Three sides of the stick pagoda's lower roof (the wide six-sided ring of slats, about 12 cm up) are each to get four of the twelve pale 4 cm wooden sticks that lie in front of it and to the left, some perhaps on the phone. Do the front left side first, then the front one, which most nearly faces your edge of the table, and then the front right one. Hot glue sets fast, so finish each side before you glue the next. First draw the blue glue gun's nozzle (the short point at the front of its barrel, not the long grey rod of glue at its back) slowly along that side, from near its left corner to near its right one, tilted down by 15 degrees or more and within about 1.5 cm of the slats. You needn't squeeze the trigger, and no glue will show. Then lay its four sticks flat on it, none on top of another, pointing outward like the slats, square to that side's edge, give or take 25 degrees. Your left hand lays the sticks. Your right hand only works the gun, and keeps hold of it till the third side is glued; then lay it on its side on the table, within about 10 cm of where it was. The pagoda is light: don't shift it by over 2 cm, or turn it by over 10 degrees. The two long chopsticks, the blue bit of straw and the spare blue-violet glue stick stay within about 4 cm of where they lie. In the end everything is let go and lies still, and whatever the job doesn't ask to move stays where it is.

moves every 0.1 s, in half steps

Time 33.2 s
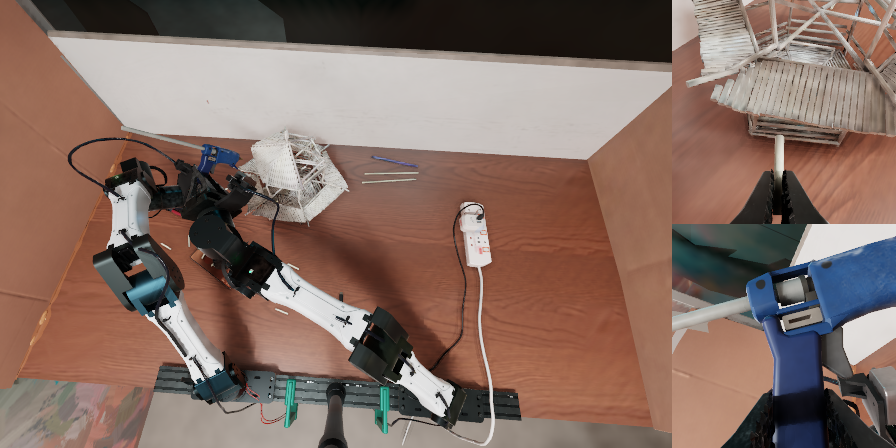C567 R433638339459499591539590519024 L424693360576551540549496413003

R544426497501494512490 L531472544514514497500
R544428497501494512490 L533482536512514497500
R542432495501496510490 L526488528512510497500
R540438495501496510490 L522494523512508497500
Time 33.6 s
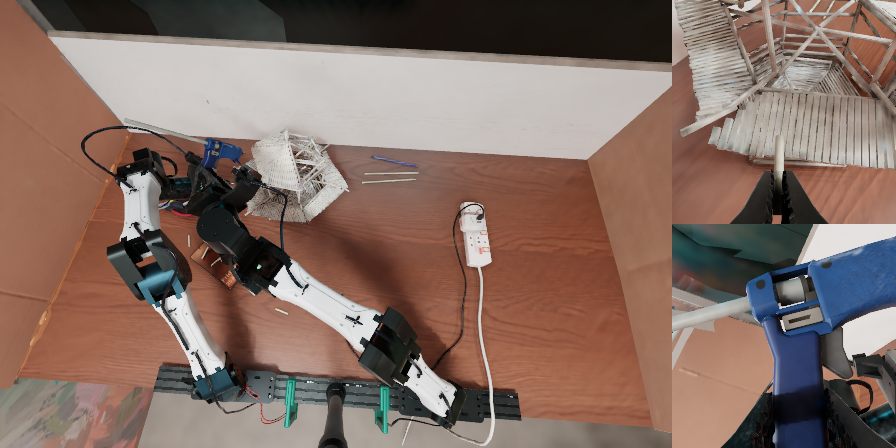C567 R436635340456499590538590519024 L429693365579550536543497410003

R536440494501496510490 L517492519510506497500
R536444494501498510490 L513492521510506499500
R536444494501498510490 L511490521510506499500
R536442494501498510490 L511490519510506499500
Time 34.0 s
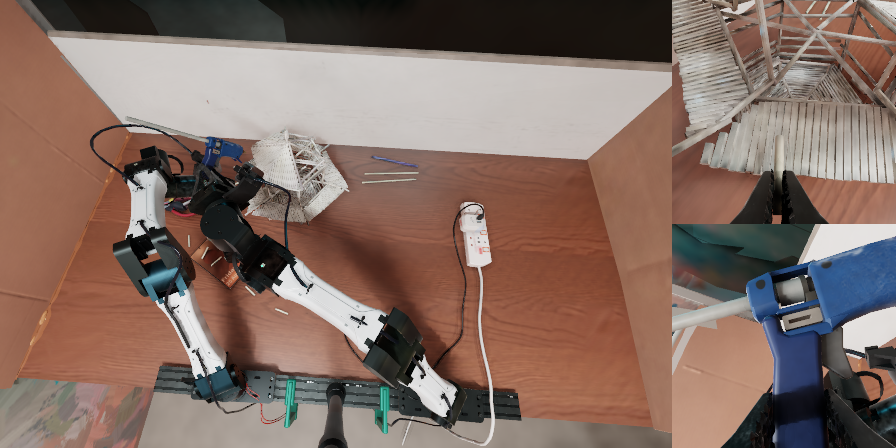C567 R437633339454500589538590520024 L432694366580549534541497409003

R536442496501498510490 L511490519510506499500
R536442496501500512490 L511490515510506497500
R534444494501500512490 L507488512508504497500
R532448494501502510490 L503486510508502497500
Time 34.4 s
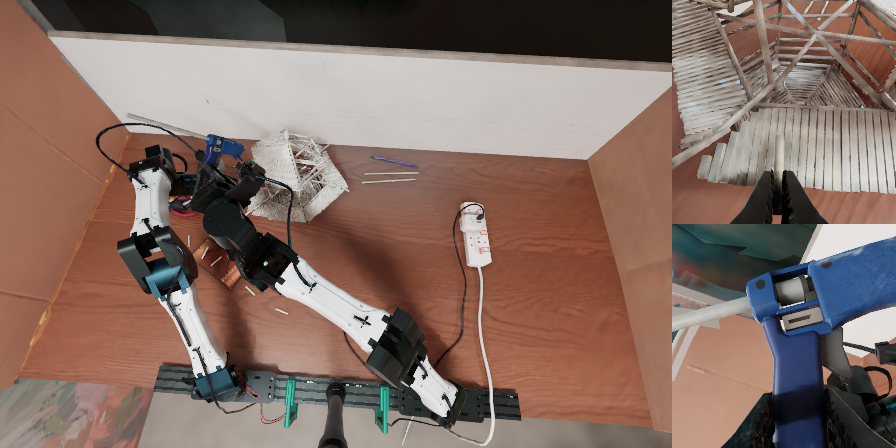C567 R438632340453500588537591520024 L434695367581549533539497408003

R530452494503502510490 L501482510508502499500
R530450494503502510490 L501482508508502497500
R530450494503502510490 L499482508508502497500
R528450494503502510490 L499484508508502497500
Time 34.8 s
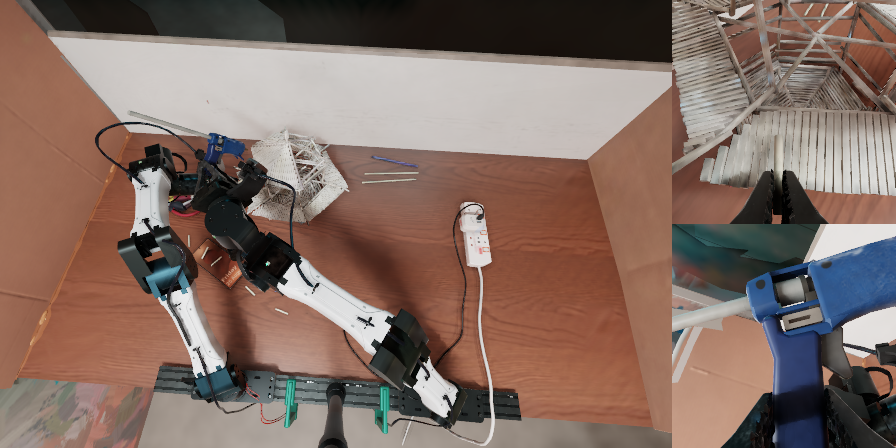C567 R440629339453499588535591520024 L434694368581548533539498408003

R520464497503502508490 L499488508508502499500
R508488499 L500492504
R498512502
R494520504
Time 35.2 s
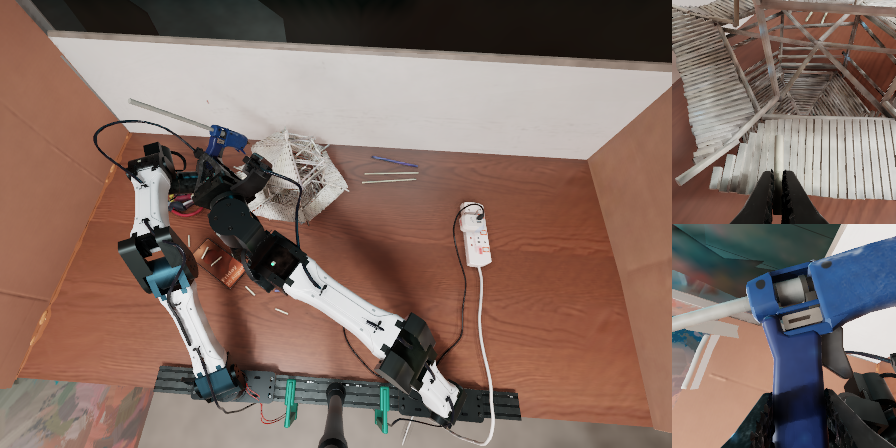C567 R442624338454496589532592521024 L434693369581547534538501408003

R494516504
R496510504
R496510504
R496510504
R496510502
R496510502
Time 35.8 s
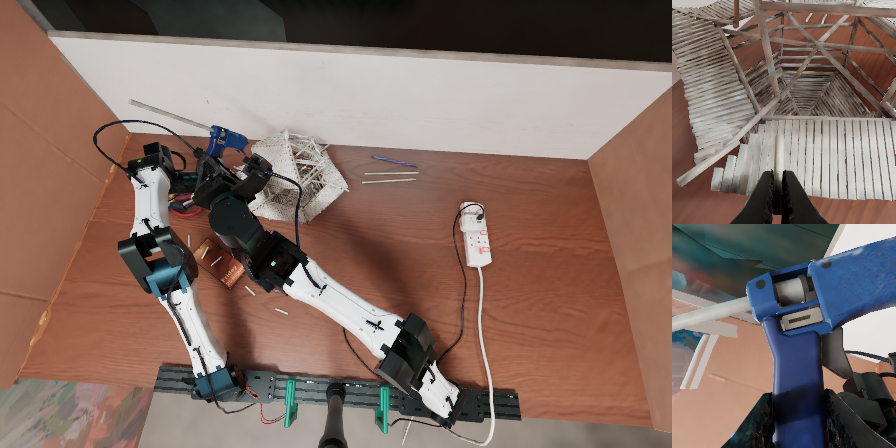C567 R442624338454496589532592521024 L434693369581547534538501408003

R496510504
R496512502
R494510502 L504504502
R496510502 L512506503500502500500
R496510502 L518508503
R496508502 L522512502498504500500
R496508502 L522514500
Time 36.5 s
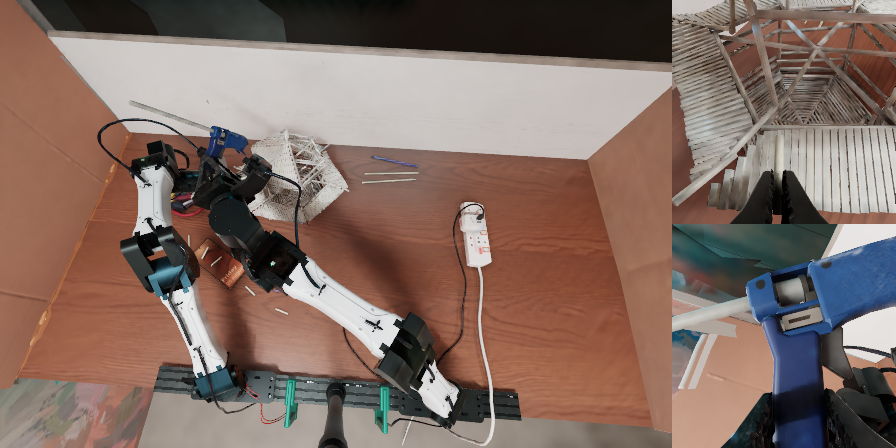C567 R442625339454496589532592521024 L436693369582547533536503407003

R498504500 L518516501
L516516501494502498500
L516518497492502499500
L510522497492502499500
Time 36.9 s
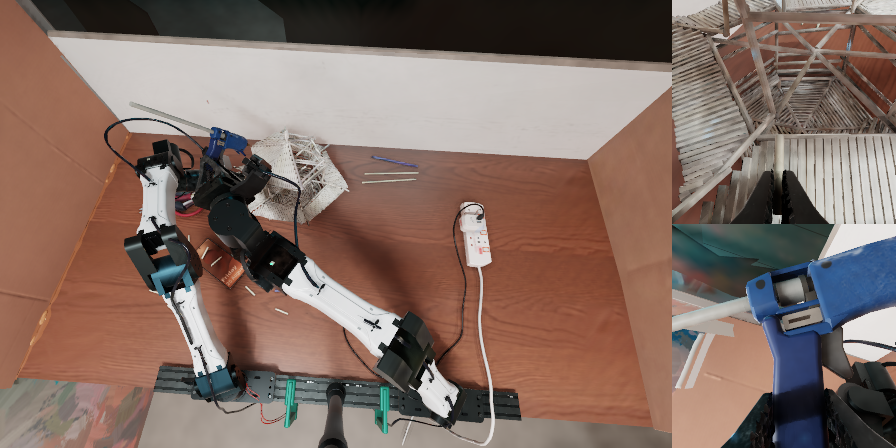C567 R442626339454497589533592520024 L438694370582547532535502406003

L506518498494500498500
L502516498
L502514498
L502516496494500500500
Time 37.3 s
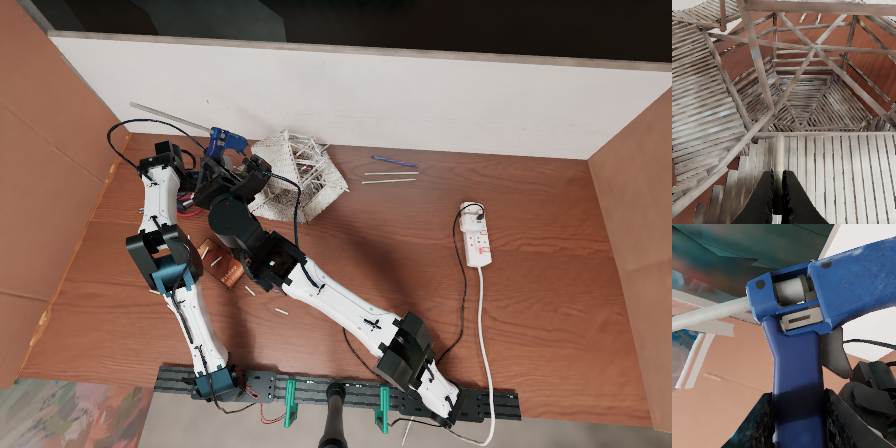C567 R442626339454497589533592520024 L438696370582547531535502406003

L502518496492500499500
L502516496494500498514
L502510498496500500510
L502502498
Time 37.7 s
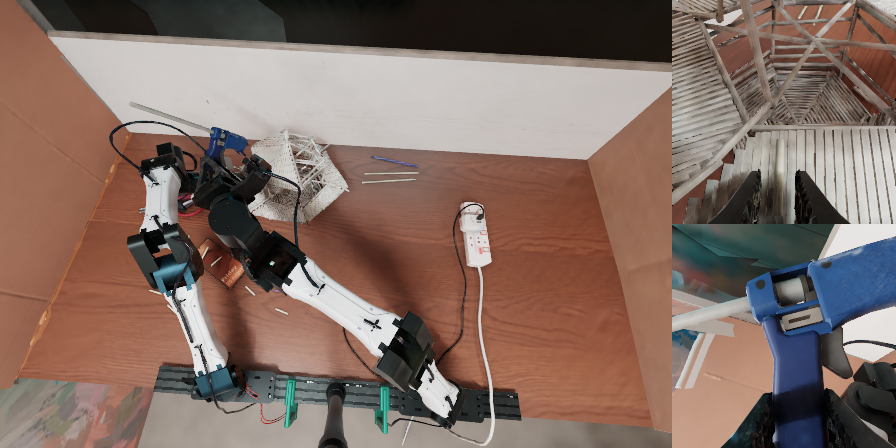C567 R442626339454497589533592520024 L438697370583547530535499406014

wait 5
L500490500502500502500
L500480500504500502500
L500466498506500504500
L500454498510500503500
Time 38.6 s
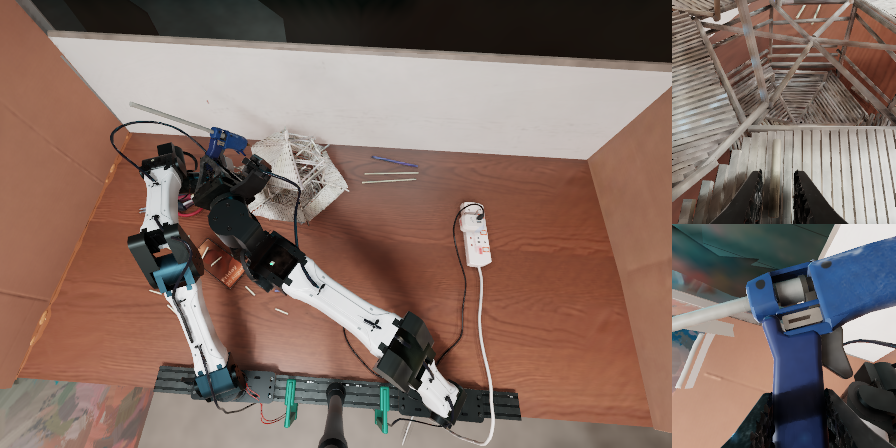C567 R442626339454497589533592520024 L439698370583548530535498406013

L500444500512500505500
L500436500516500505500
L481434489514498505500
L462436479512496505500
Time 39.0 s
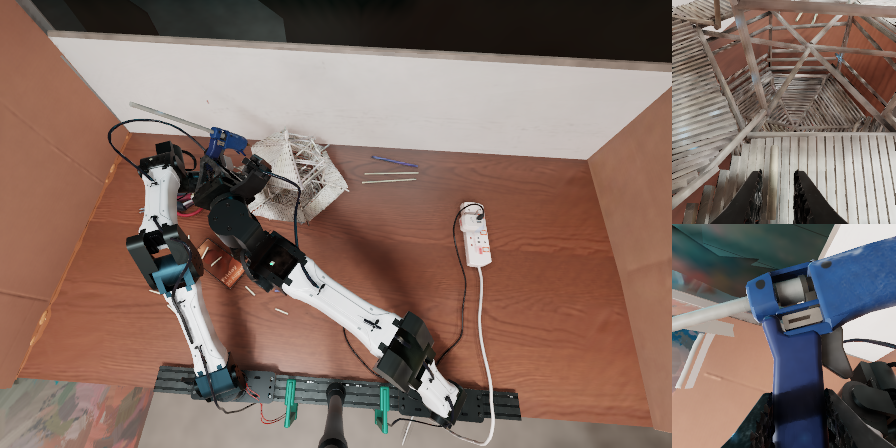C567 R442626339454497589533592520024 L439695369583548530535499406013

L445452460508492505500
L428466447508488505500
L443472454506490506500
L453486451504490506500
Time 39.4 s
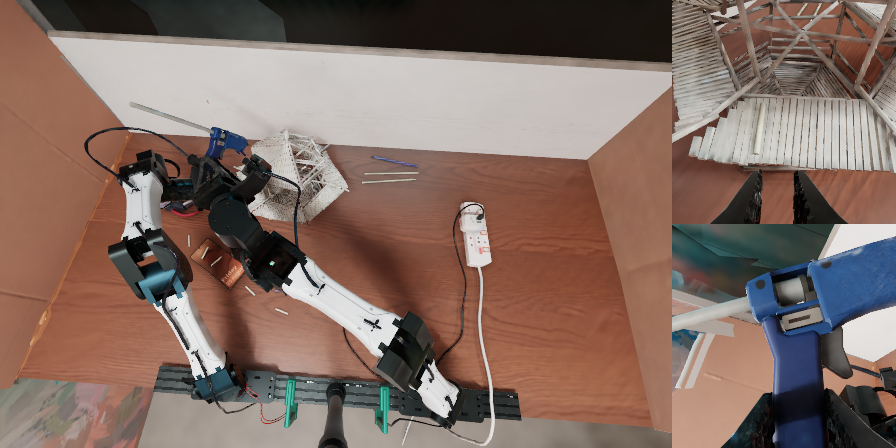C567 R442626339454497589533592520024 L430693362581548534540498408013

L458498443502488506500
L457508431500488506505
L449510425500484506505
L456502443503488508500
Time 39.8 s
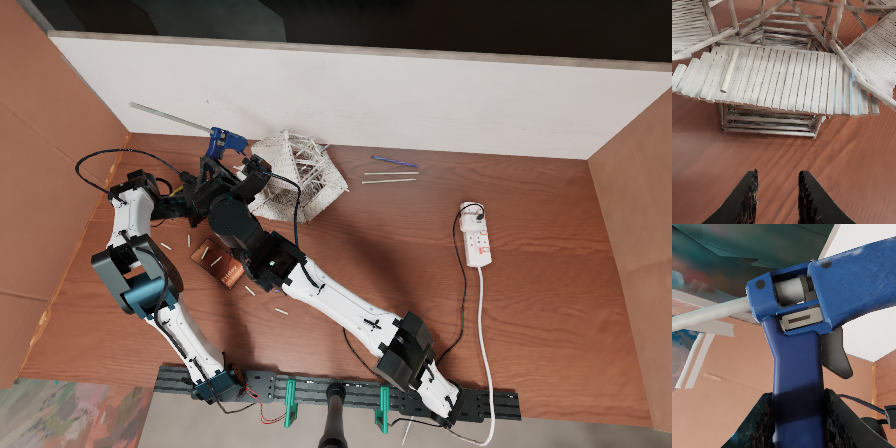C567 R442626339454497589533592520024 L425698352578550537545495411018

L462504440503488508500
L466510436505488508500
L470506442502488506500
L468510438503486508506
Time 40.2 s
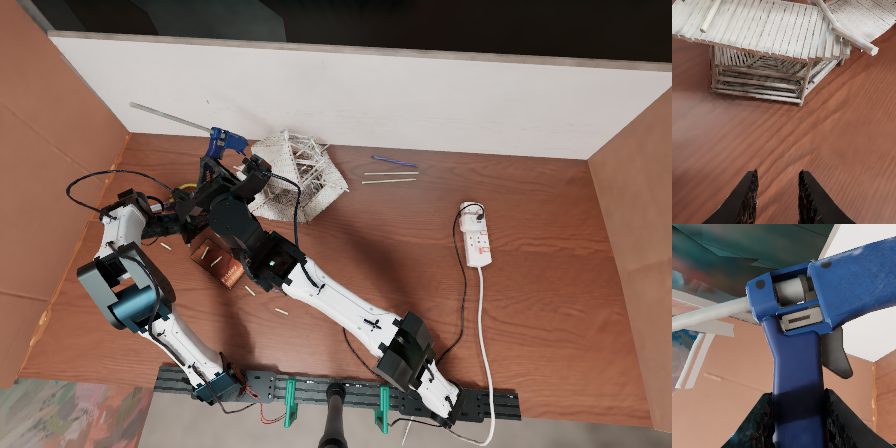C567 R442626339454497589533592520024 L421702343575552541551494414019

L469514432505484508506
L474510436503486508500
L471514434503484508500
L473520432503484508500
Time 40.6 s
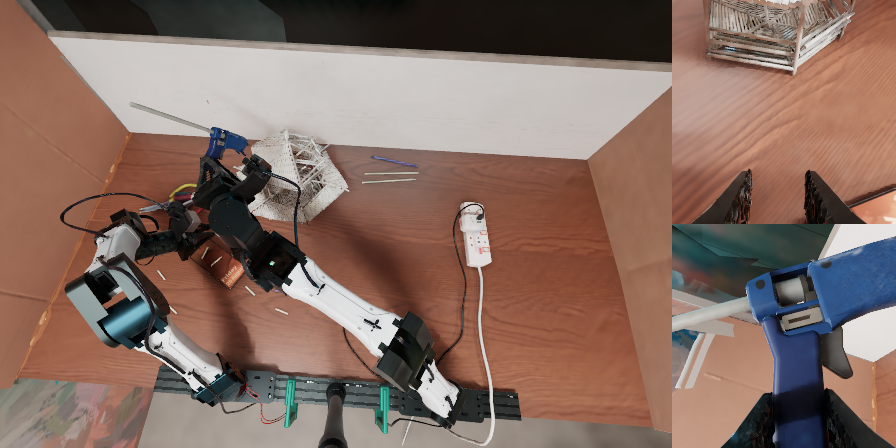C567 R442626339454497589533592520024 L417706334570554546558495418023

L477520433500484506500
L475522434501484508500
L480520435503484510500
L482518437503484510500
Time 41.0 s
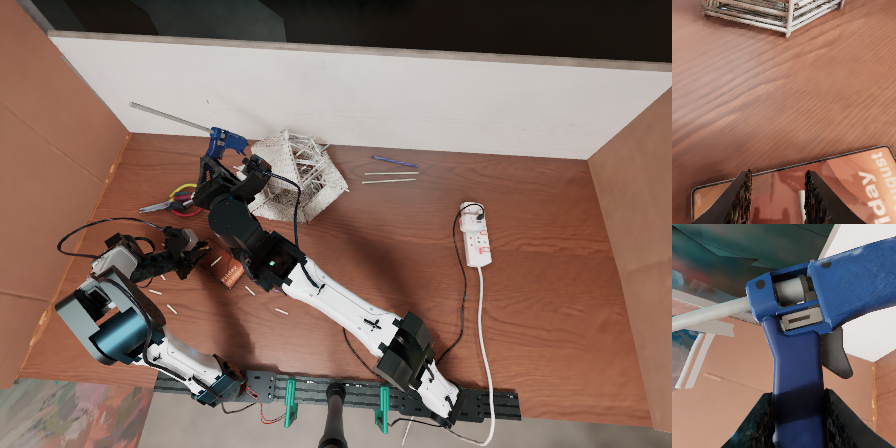C567 R442626339454497589533592520024 L414712324565556552565495424023

L485512451503488508500
L492514464502490506500
L496518474504492506500
L498518478502494506500
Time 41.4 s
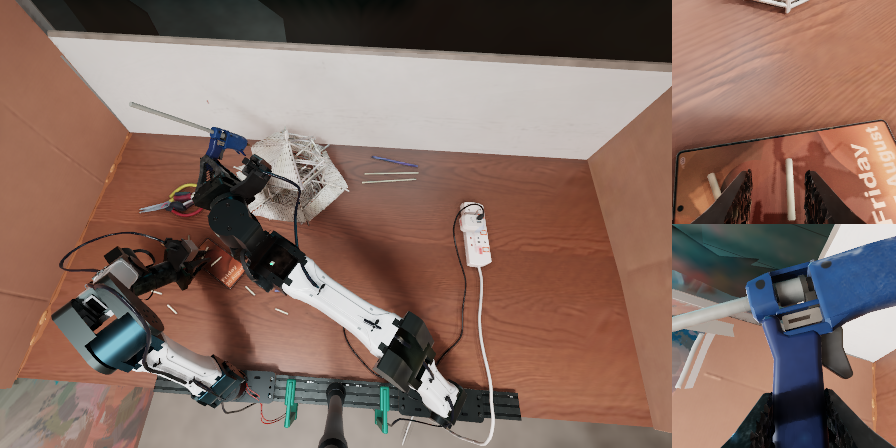C567 R442626339454497589533592520024 L413716319562557555568497426023

L499512480500494504500
L497510482500494504500
L497510482500492502500
L497510482500492502500
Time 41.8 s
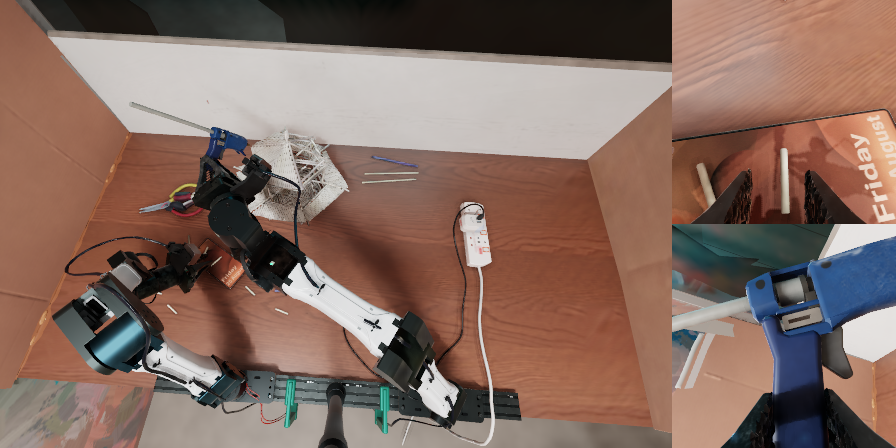C567 R442626339454497589533592520024 L413718318560558555568498427023

L497510482500492502500
L497506484500492500500
L497502486500494500500
L497498486
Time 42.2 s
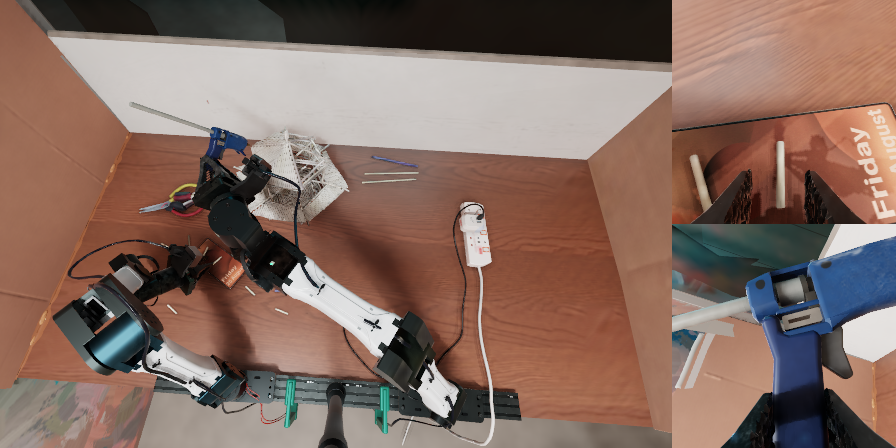C567 R442626339454497589533592520024 L413720317559558556569498428023

L497498488
L497498488
L497498488
L497496492
L498494496
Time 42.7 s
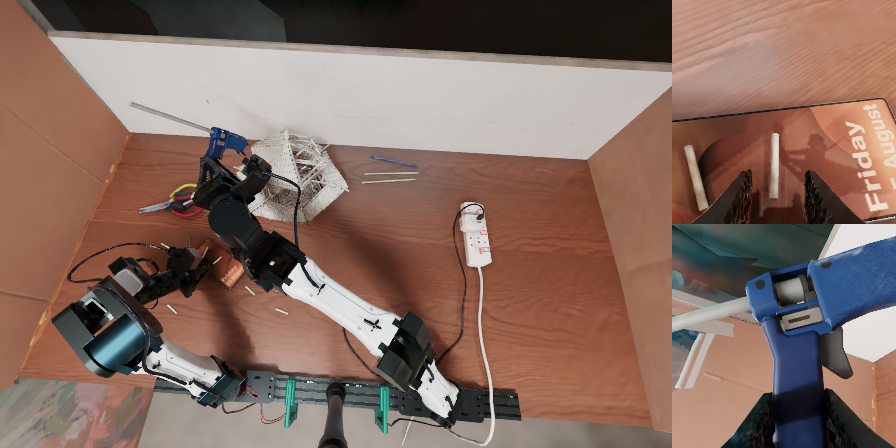C567 R442626339454497589533592520024 L413720316559558557570498429023

L498494500
hold
hold
hold
L502508504
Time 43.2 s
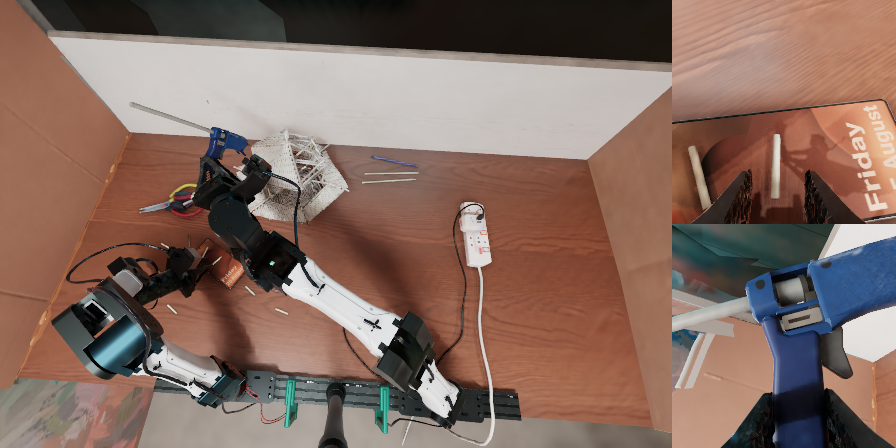C567 R442626339454497589533592520024 L413720316558558557571499429023

L507518510
L511526511
L517532509496500496500
L520534505494502494500
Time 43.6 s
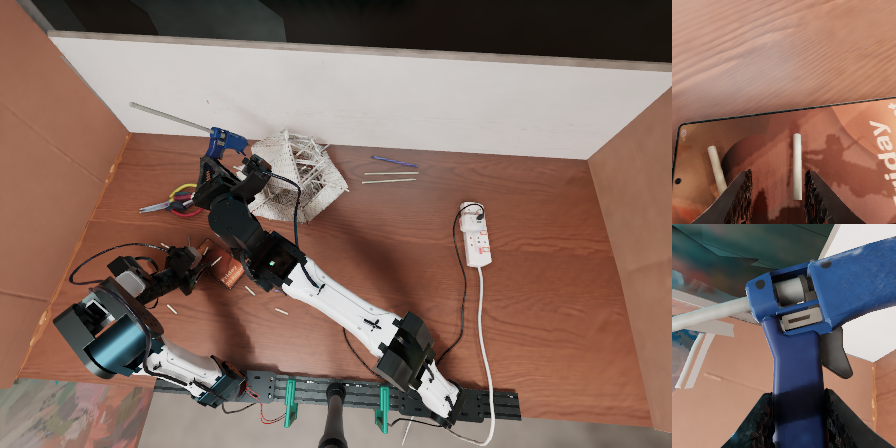C567 R442626339454497589533592520024 L412721318555558560572504431023

L522536498491502491500
L518532497491502493500
L516526497491504493500
L516520497494504494500
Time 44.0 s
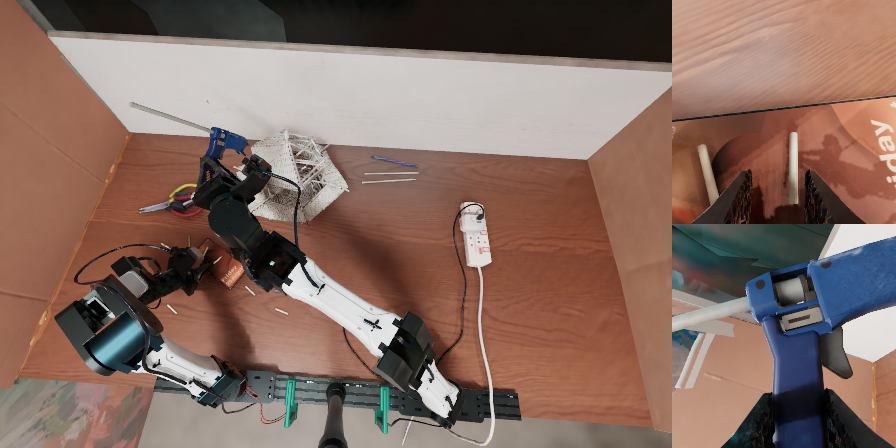C567 R442626339454497589533592520024 L412723318555558560572503431023

L514520499494504494500
L514518499494504494500
L514518499494504494500
L508512499496504498495
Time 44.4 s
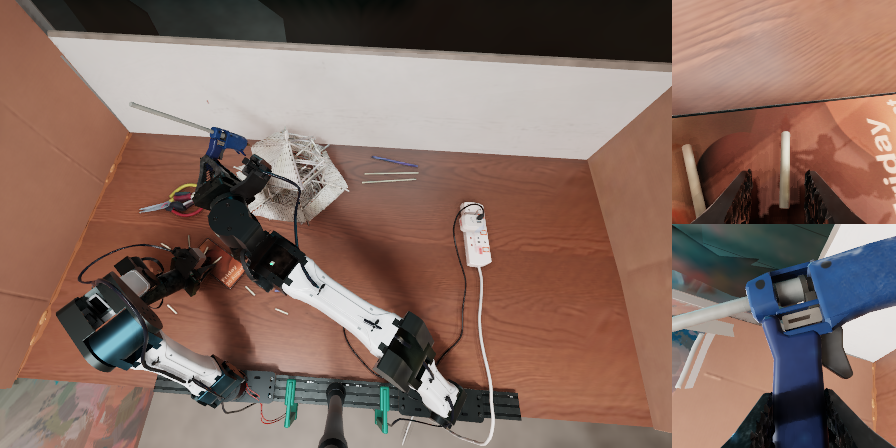C567 R442626339454497589533592520024 L413724318557558559572500430023

L502502502500502500495
L500500502500502502493
L498500504500502502493
L498500504500500502493
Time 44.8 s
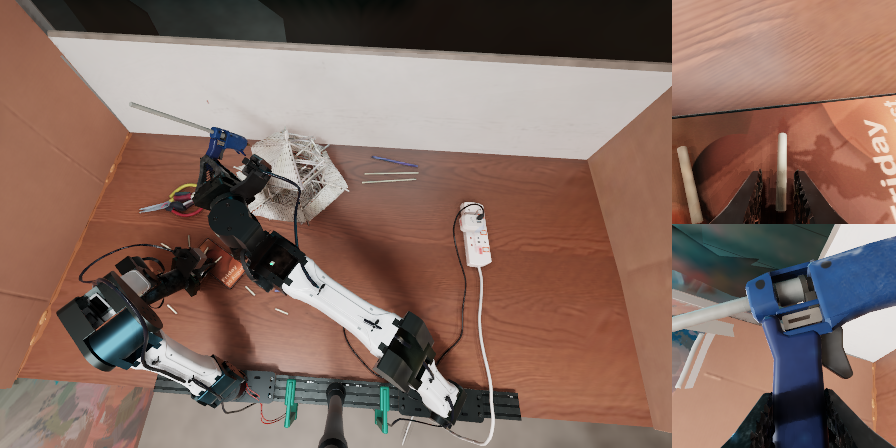C567 R442626339454497589533592520024 L414725318557558558571500430012

L498498502500500502495
L496498502500500502495
L496498502500500502495
L494490504504500504500
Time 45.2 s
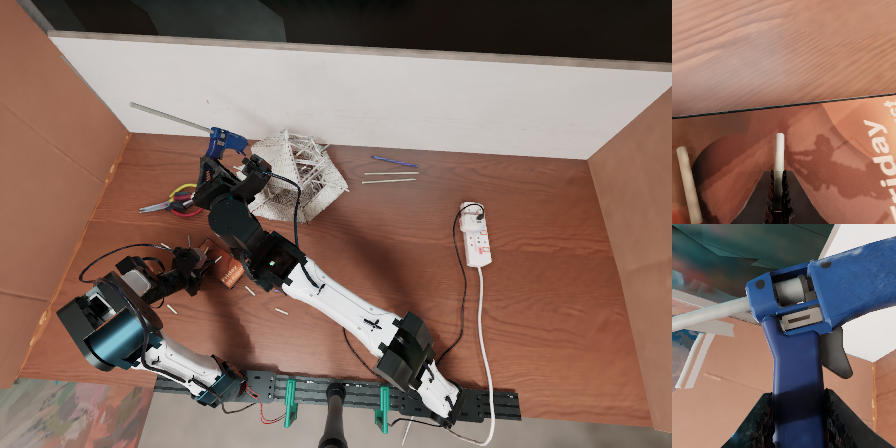C567 R442626339454497589533592520024 L414725318557558558571500430003

L493482509506500506500
L491468511511500509500
L487454515513500513500
L489436519513502511506
L496426524511504507500
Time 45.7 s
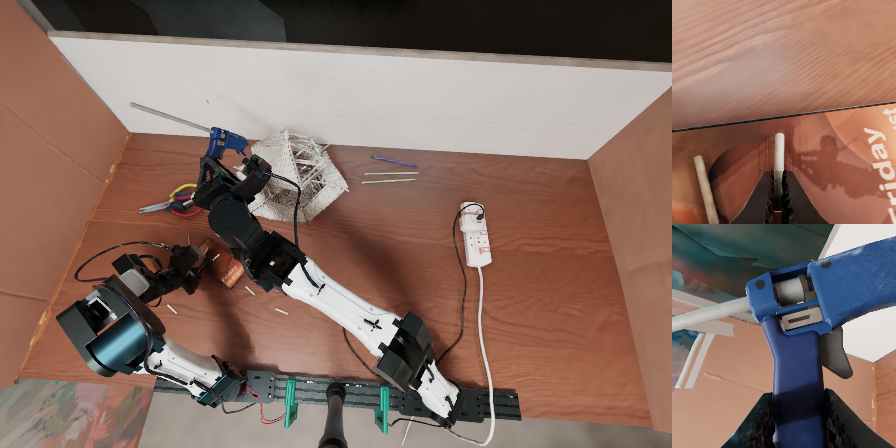C567 R442626339454497589533592520024 L414721319556558559571503429003

L503418550510512501500
L511414571512518499500
L518414589514520497500
L526424590511522491500
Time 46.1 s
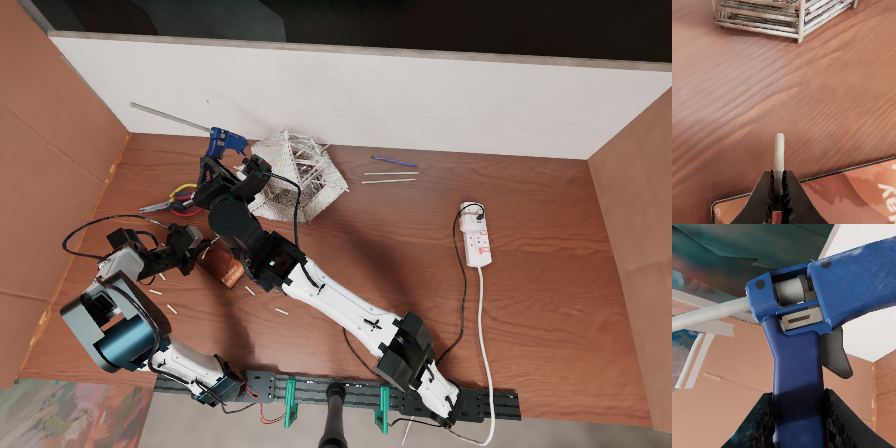C567 R442626339454497589533592520024 L416709330562557554563504423003

L532434588509520485500
L532436588509518485500
L534438584509516487500
L534440580509516487500
